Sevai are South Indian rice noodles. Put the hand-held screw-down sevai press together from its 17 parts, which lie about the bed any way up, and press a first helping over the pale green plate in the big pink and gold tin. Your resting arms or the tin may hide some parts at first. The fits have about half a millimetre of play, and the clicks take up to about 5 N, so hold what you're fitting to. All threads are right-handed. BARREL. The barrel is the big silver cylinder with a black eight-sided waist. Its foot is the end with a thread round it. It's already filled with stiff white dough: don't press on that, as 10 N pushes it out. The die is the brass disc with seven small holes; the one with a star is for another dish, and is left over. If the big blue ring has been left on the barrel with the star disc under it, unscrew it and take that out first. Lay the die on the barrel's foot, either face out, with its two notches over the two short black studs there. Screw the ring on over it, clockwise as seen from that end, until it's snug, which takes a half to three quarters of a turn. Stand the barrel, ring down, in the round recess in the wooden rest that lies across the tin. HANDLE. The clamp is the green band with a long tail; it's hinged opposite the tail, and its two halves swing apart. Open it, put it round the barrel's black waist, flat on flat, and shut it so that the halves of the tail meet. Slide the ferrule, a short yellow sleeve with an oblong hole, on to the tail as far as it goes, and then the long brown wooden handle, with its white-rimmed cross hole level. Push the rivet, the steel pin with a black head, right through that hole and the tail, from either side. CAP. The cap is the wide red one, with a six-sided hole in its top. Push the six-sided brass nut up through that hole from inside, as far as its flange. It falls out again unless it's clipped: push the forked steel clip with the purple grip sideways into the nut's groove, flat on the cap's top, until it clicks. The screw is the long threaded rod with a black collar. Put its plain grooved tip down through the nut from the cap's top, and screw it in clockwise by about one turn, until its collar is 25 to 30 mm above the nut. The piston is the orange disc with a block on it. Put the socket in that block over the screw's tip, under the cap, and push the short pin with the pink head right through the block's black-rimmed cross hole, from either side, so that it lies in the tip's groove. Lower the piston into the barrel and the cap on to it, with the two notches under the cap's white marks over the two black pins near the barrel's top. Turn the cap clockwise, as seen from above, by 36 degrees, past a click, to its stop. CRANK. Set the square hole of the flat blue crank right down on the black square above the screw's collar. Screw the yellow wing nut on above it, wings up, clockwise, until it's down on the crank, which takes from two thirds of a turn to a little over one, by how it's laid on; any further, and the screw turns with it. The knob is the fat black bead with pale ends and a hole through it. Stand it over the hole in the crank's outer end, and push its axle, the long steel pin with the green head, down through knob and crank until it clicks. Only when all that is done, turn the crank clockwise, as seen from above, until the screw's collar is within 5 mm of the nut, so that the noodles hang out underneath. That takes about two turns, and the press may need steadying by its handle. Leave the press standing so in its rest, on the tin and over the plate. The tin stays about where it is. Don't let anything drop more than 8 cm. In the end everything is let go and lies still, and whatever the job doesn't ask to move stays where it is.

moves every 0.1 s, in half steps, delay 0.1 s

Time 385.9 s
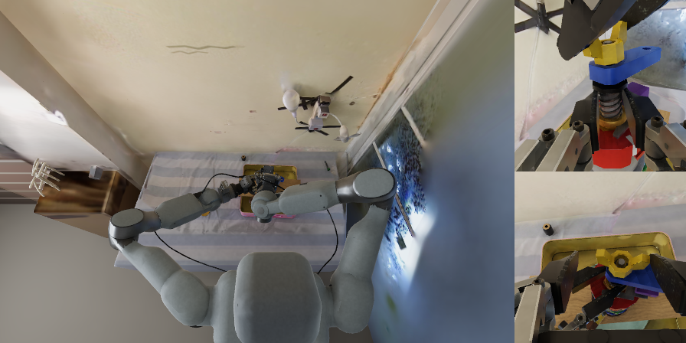C564 R509755369506571571600501490063e586662313 L511767369589517542543500410020e384705290

R504508494500430498500
R510512493498422500500
R510512495498416500500
R518508499500416498500
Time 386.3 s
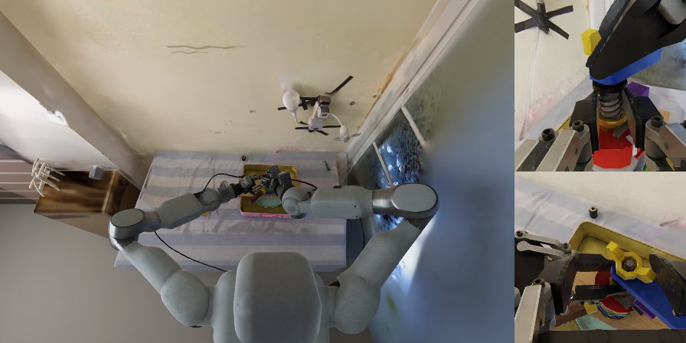C564 R506757367461570560584501554063e611663299 L511767369589517542543500410020e384705290

R517498511502426500500
R523498516500454500500
R525500520500454498500
R507498509500434498500
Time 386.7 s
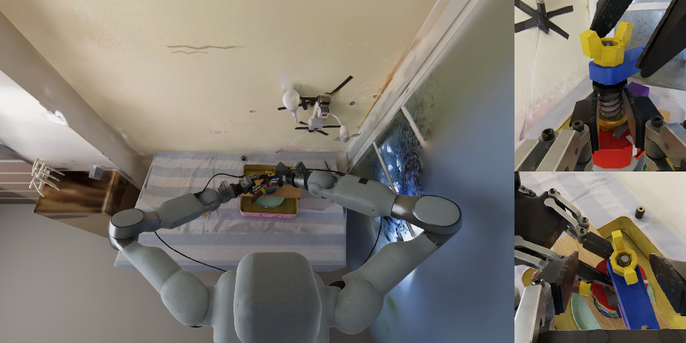C564 R507757365438570534549501587063e619664292 L511767369589517542543500410020e384705290

R515498521502444498500
R515500523502456498500
R509502517500478500500
R507502516
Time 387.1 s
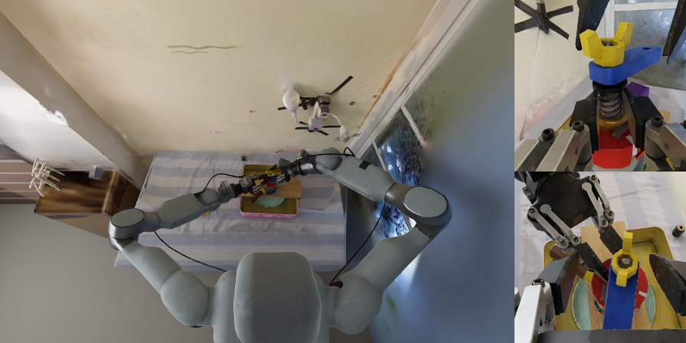C564 R509757368431571513518500598063e615664296 L511767369589517542543500410020e384705290

R502500504
hold
hold
R500500502502500500460
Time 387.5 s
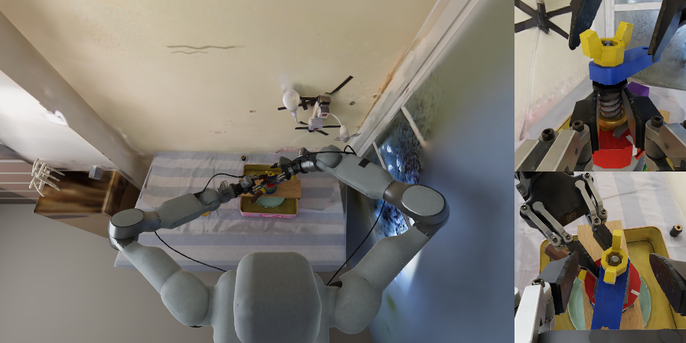C564 R509757368431571513519500598063e615664297 L511767369589517542543500410020e384705290

R500500500500500500460
R500500500500500500460
R500502500500500500474
R502502500500500500486
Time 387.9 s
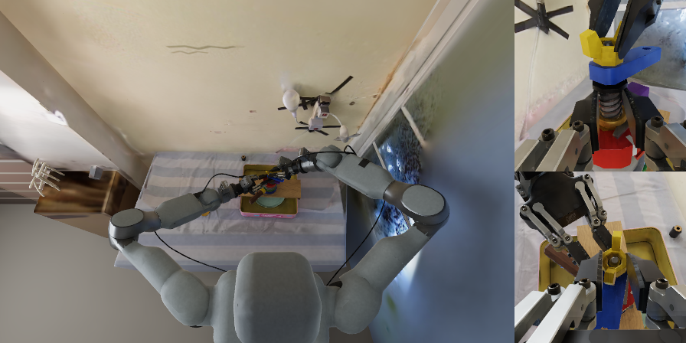C564 R509757368430571513519500598022e615664297 L511767369589517542543500410020e384705290

R502500500500500500487
R500500500500500500487
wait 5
R502502502500518500490
R502502502500538500490
R502502496500548498490
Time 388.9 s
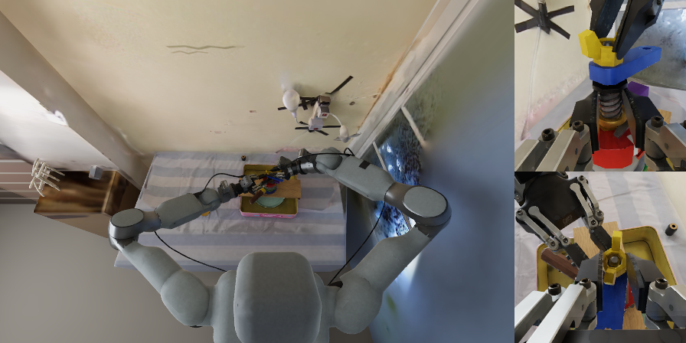C564 R509757369431570519528501596022e616664295 L511767369589517543543500410020e384705290

R502502496500550498490
R502502494500554498490 L502500496
R504502494500558498490 L502500496
R502502494500564498490 L502500496
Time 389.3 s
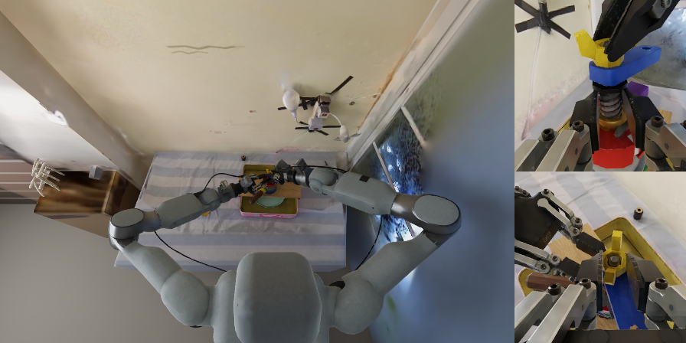C564 R509757369447571547568501574022e618664293 L511767369589517543543500410020e384705290

R500502494502570498490
R500502494502568498490
R500502494500564498490e423510571
R498502494500560500490
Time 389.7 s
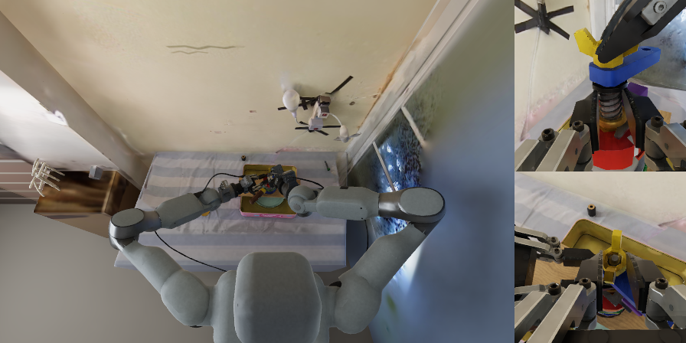C564 R510757369478570568595500530022e608665302 L512766369589517542543500410020e385705290

R498502496500556500490
R498504496498552500490
R498504498498552500490
R498502498498548500490e397486535
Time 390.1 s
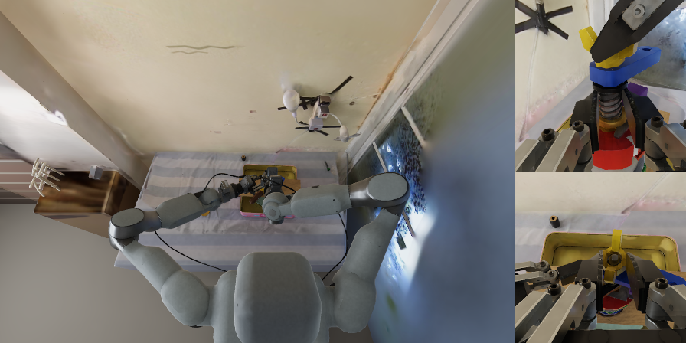C564 R511757369507570571599501490022e590666314 L512766369589517542543500410020e384705290

R498502498498542500490e406484524
R498500500500522498490
R498500500500506498490
hold
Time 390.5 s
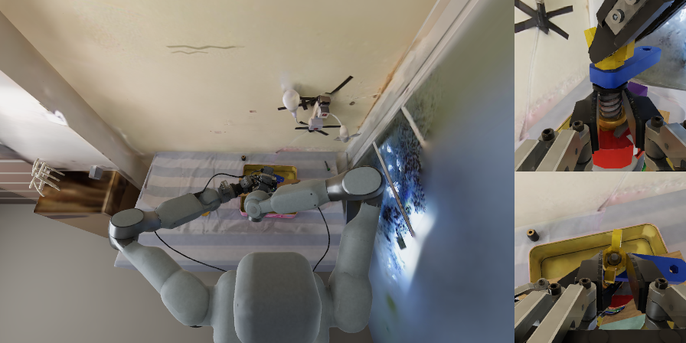C564 R510757369520571568596500472022e577665318 L511767369589517542543500410020e384705290

hold
hold
R500500498500500500540
R500500498500500500540
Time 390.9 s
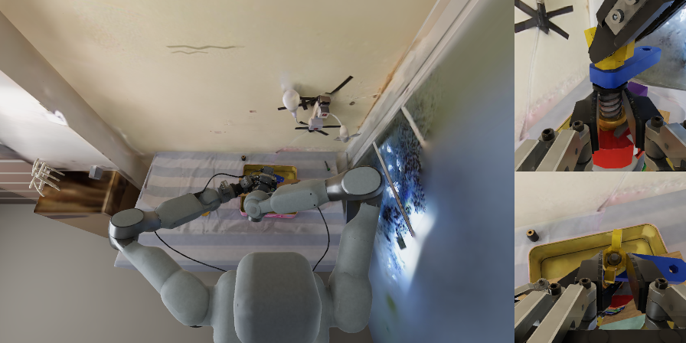C564 R510758369520571568596500472029e577665318 L511767369589517542543500410020e384705290

R500500500500500500534
R498500500500500500515
R498500500500500500505
hold
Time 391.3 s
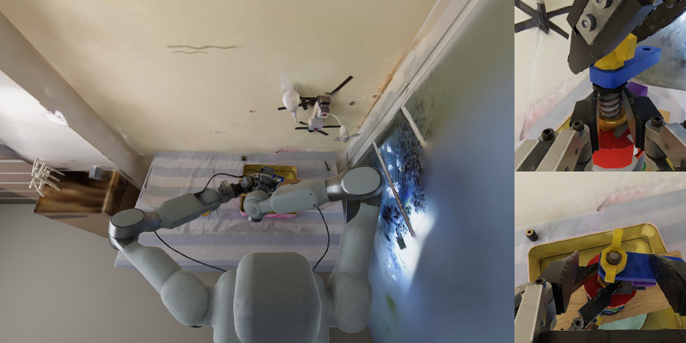C564 R510758369520571568596500472063e577665318 L511767369589517542543500410020e384705290

hold
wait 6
R500498500500478500500
R498496502500456500500
R506494496500436500500
